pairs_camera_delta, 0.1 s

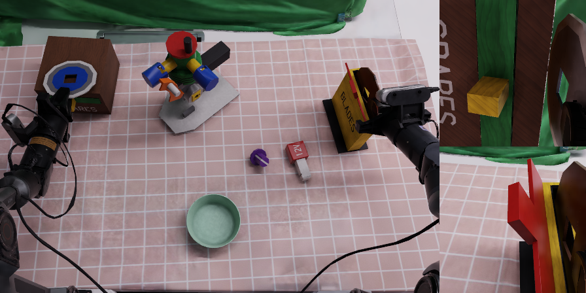R 327 -88 830, -15 -54 83, 98 -15 8, 3. L -348 -115 880, 5 -82 57, 1 -57 -82, 3. Camera 912, 1 -37 -93

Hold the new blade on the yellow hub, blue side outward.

R: grip=-3 | L: position x=+1 y=+0 z=-4 rotation rx=+0.2 ry=-0.2 rz=+0.5 grip=-3
